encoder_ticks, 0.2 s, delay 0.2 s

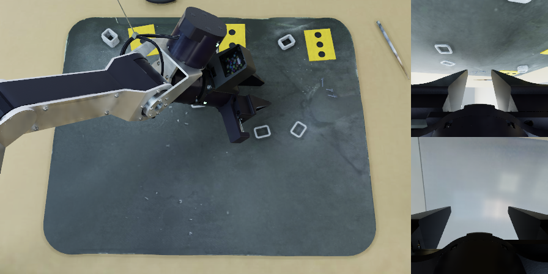R joints 22 2 0 3 32 -8, 233 -359 174, 98 -19 2, 19 97 -12, 88. L joints -47 121 75 2 21 19, 309 -89 41, 19 -74 -65, 97 25 0, 35. Camera -7 -5 706, 35 0 -94, -1 -100 -1
2295,2067,2052,2079,2416,1958,88,1508,3423,2898,2073,2284,2262,35

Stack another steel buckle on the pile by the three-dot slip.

2295,2067,2052,2079,2416,1958,88,1489,3375,2796,2133,2282,2257,36
